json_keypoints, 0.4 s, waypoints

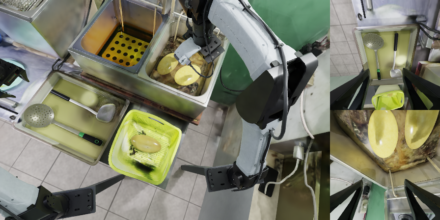R 443 -235 329, 15 -31 -94, 88 48 -2, 88. L 413 441 245, 0 3 -100, 84 -55 -1, 68. Camera 88 -12 801, 30 -11 -95, -14 -99 7
{"right": {"points": [424.5, -197.1, 442.0, 395.1, -260.6, 330.4, 490.3, -209.0, 328.5]}, "left": {"points": [412.9, 437.3, 364.9, 450.2, 416.7, 244.4, 376.7, 464.7, 245.4]}}

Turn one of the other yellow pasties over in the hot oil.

{"right": {"points": [465.7, -209.7, 398.7, 447.4, -252.4, 278.1, 529.3, -202.7, 286.4]}, "left": {"points": [412.8, 437.2, 364.9, 450.6, 416.5, 244.5, 376.3, 465.0, 245.5]}}
